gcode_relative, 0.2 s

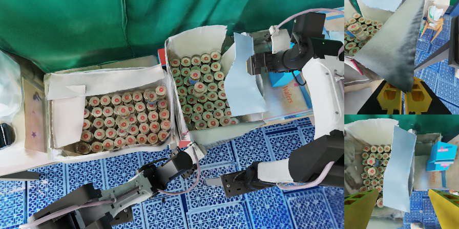R 357 -384 392, 46 -2 -89, -6 -100 0, 93. L 135 -90 227, 31 -68 -66, -92 -40 -1, 0. Camera 52 10 992, 31 -7 -95, -22 -98 0

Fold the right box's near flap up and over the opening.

T1 G91 G1 X0.0 Y0.0 Z0.0 A0.0 B0.0 C0.0 S94.0
T2 G91 G1 X3.6 Y-5.1 Z-6.3 A-2.0 B-0.8 C1.4 S0.0
